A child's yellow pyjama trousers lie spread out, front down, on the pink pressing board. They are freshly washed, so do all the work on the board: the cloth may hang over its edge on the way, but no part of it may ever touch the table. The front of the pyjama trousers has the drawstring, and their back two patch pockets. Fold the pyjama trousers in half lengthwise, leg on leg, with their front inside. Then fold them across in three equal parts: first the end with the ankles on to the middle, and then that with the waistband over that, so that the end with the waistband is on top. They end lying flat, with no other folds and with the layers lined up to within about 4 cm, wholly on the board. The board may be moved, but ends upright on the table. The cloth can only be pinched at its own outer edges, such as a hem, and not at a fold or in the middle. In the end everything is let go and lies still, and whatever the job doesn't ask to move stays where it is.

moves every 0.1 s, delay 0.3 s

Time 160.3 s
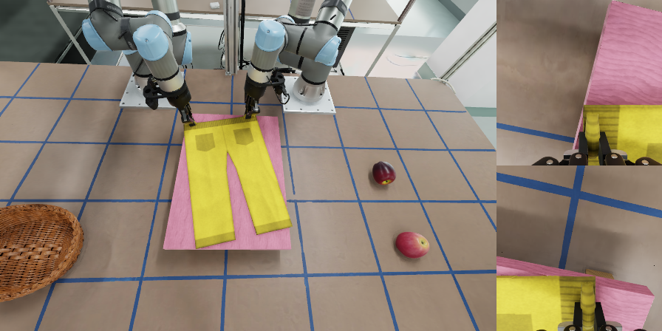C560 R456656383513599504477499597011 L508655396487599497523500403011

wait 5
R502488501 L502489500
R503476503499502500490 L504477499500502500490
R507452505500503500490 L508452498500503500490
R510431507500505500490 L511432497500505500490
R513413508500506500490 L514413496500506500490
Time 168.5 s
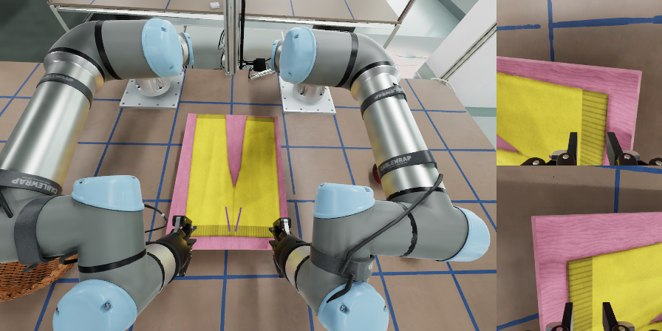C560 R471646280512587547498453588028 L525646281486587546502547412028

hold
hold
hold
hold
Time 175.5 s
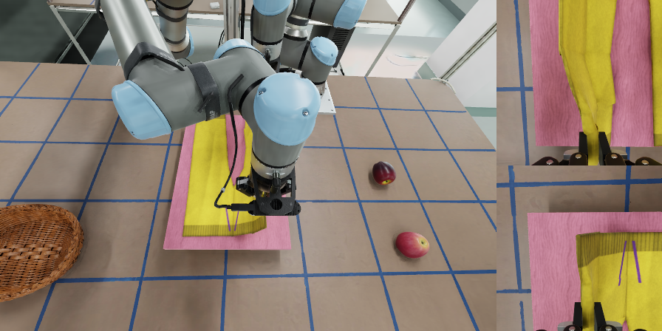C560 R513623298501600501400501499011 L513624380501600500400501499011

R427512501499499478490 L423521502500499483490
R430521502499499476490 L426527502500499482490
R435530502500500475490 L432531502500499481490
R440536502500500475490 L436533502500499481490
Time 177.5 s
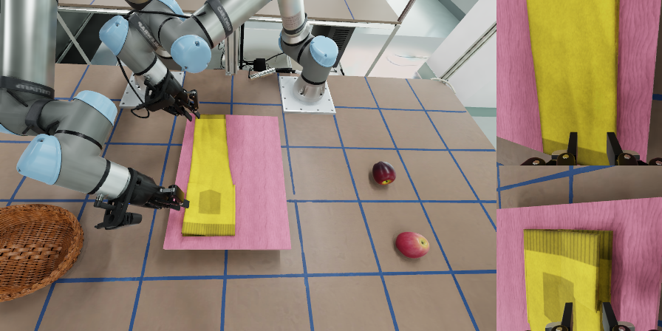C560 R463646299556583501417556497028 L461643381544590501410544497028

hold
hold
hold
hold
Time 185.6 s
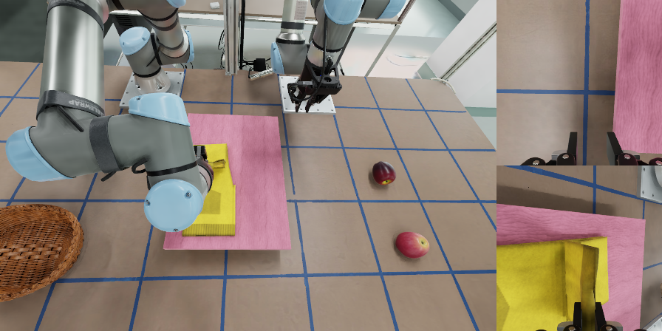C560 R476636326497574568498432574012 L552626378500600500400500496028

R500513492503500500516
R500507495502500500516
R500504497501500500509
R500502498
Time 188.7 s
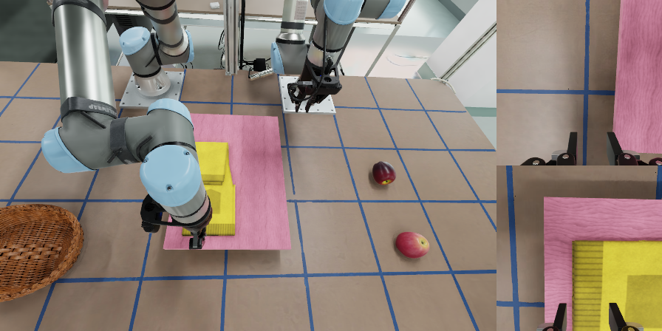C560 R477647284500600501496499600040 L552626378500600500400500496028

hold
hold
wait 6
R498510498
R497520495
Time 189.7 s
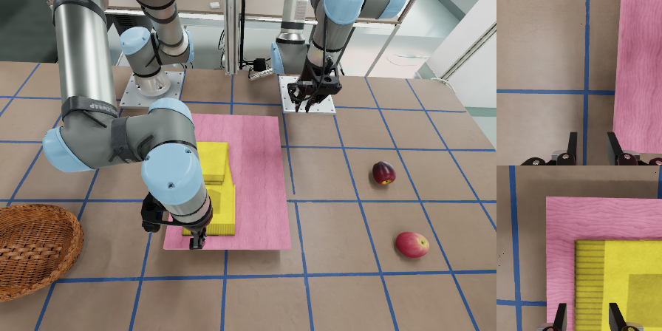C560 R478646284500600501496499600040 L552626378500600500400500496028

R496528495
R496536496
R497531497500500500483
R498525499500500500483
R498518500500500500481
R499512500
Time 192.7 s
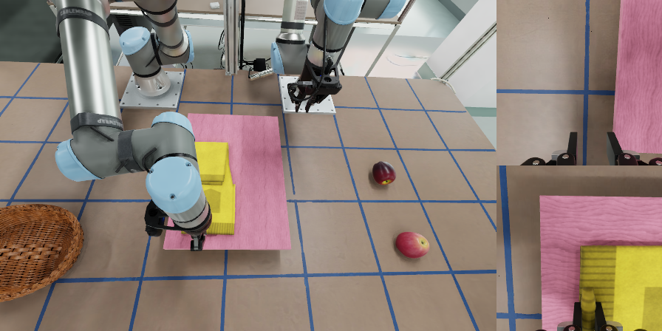C560 R477653284500600501497499600012 L552626378500600500400500496028

R499426549497499500490
R499434560494500500490
R498441567491500500490
R498454575486500500490
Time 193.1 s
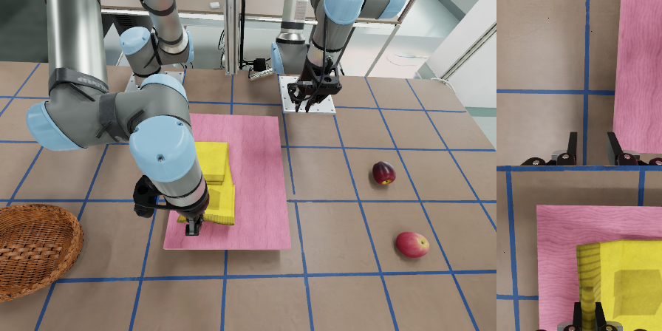C560 R476636290500600500496500600012 L552626378500600500400500496028

R498464581481500499490
R498480585476500499490
R497491588471500499490
R497505588468500499490
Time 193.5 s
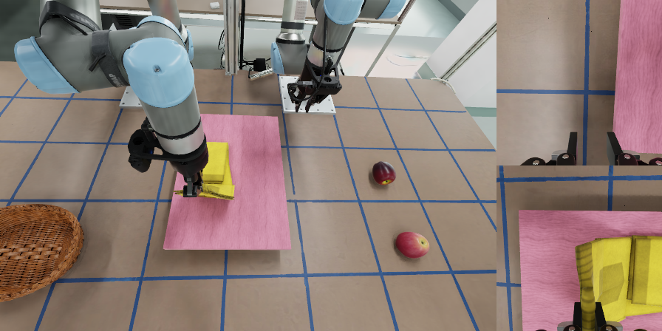C560 R476621305500600493496507600012 L552626378500600500400500496028

R497514587465500499490
R497524582464500499490
R496530578464500498490
R496537569466500498490
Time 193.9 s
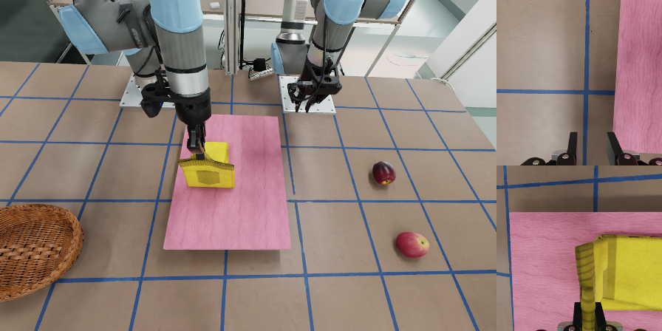C560 R476619326501596472496528596012 L552626378500600500400500496028

R496543561469500498490
R496547549474500498490
R497549540478500499490
R497546530483500499490
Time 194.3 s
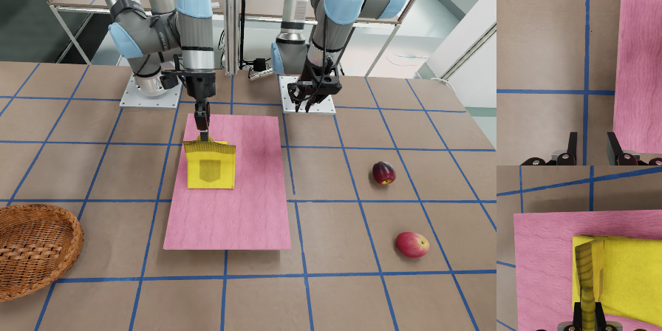C560 R475627344501584445496555584011 L552626378500600500400500496028

R498542523487500499490
R498531518492500500517
R499519513495500500517
R499510509497500500517
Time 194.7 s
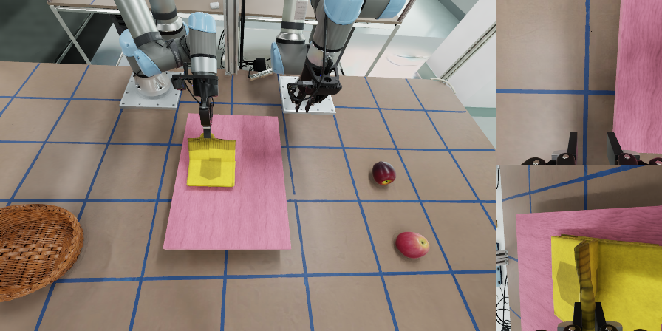C560 R475638354502571430497570571011 L552626378500600500400500496028

R499504505498500500517
R500501503499500500510
hold
hold
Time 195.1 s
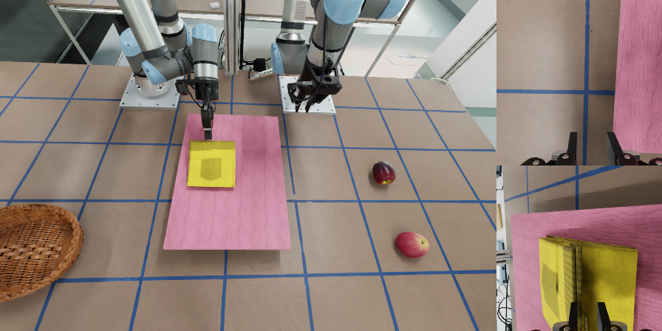C560 R474644357502568426497574568023 L552626378500600500400500496028

hold
hold
hold
hold
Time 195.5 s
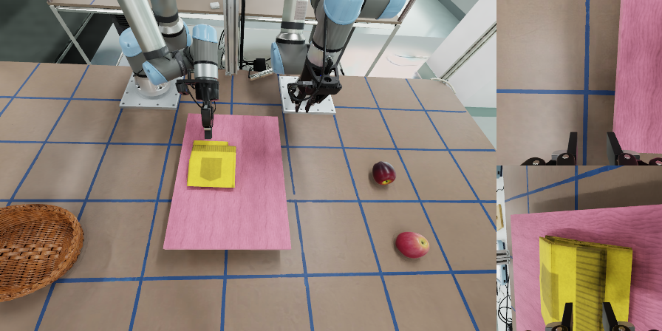C560 R474645358502567426496574567028 L552626378500600500400500496028

hold
hold
hold
hold
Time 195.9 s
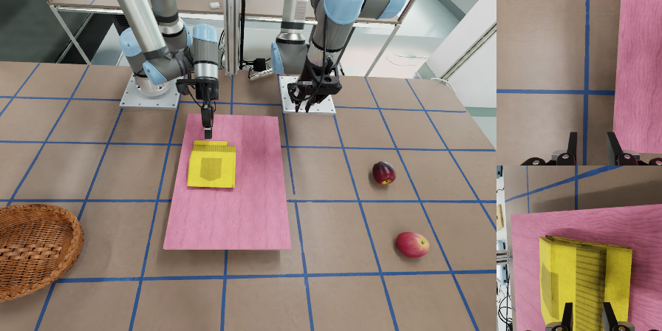C560 R474645358502567426497574567028 L552626378500600500400500496028

hold
R500490506503500500500
R499480512507500500500
R493467517512500500500
R488457521517500500500
R474451518522501500500
R462448516526501500500
R449447511530501501500
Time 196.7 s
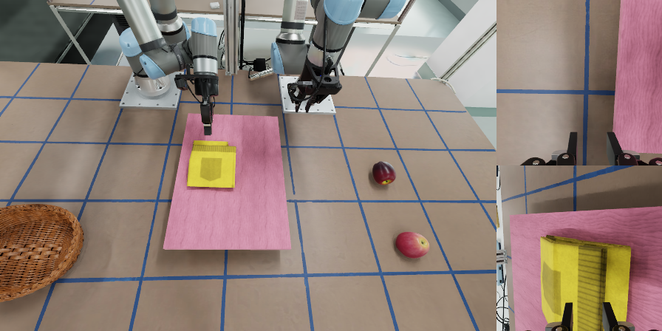C560 R474641360502571429496571571028 L552626378500600500400500496028

R440446509532500501500
R443452507529500500500
R449458506526500500500
R465470505518500499500
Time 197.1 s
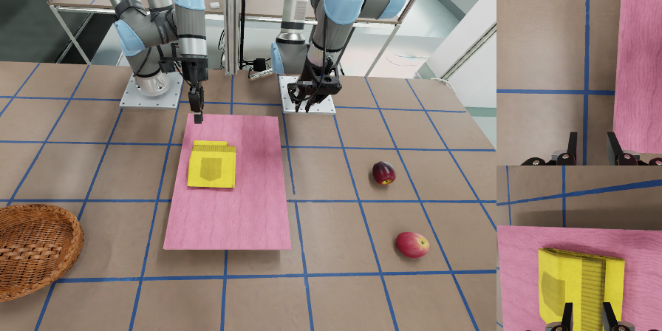C560 R466629363501584445496555584028 L552626378500600500400500496028

R478481503511500500500
R488489502506500500500
R495494500
R498497500
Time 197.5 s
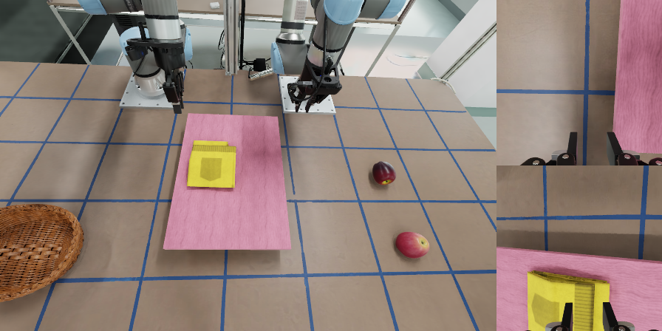C560 R454619364501594465496535594028 L552626378500600500400500496028

hold
hold
hold
hold
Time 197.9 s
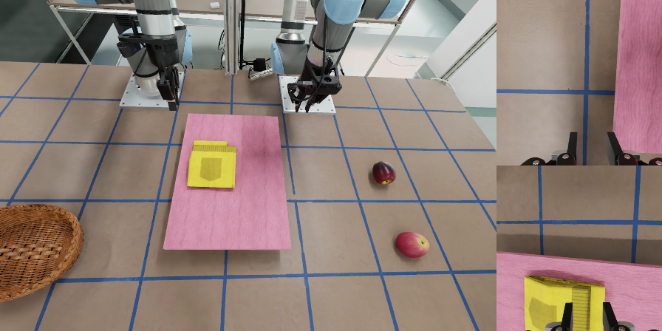C560 R452617365501595469496531595028 L552626378500600500400500496028

hold
hold
hold
hold
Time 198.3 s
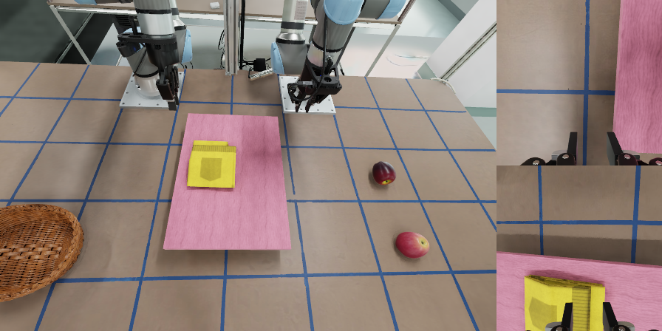C560 R452617365501595469496531595028 L552626378500600500400500496028

hold
hold
hold
hold
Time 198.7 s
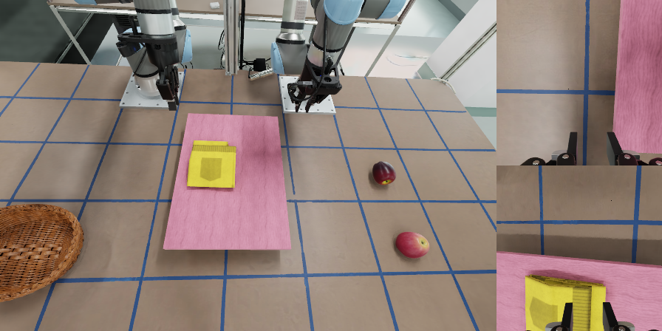C560 R452617364501595468496532595028 L552626378500600500400500496028

hold
hold
hold
hold
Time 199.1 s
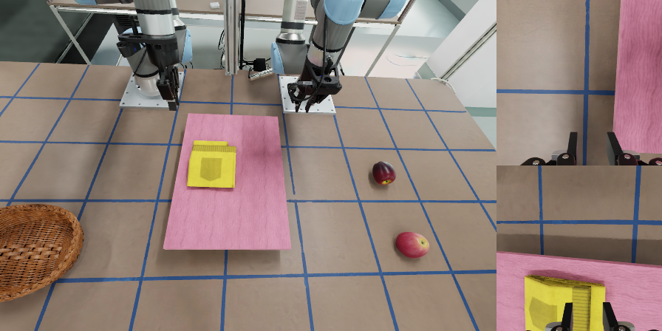C560 R452617365501595469496531595028 L552626378500600500400500496028

done
